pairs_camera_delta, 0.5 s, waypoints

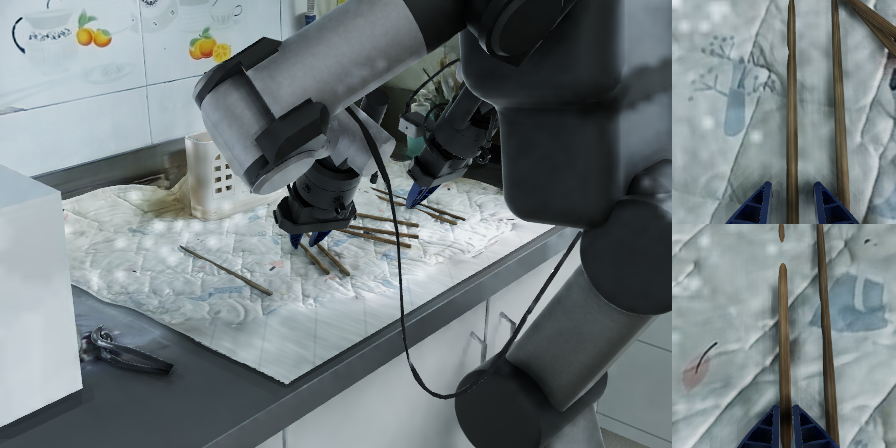R 140 -37 1499, -39 60 70, 74 -25 63, 7. L -49 31 1331, -22 56 80, 92 -14 36, 21. Camera 547, 0 -93 -37

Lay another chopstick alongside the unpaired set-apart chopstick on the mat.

R: position x=-7 y=-23 z=-22 rotation rx=-0.6 ry=-2.3 rz=-1.5 grip=+7 | L: position x=+1 y=+1 z=+0 rotation rx=-0.2 ry=+0.2 rz=-0.3 grip=-21
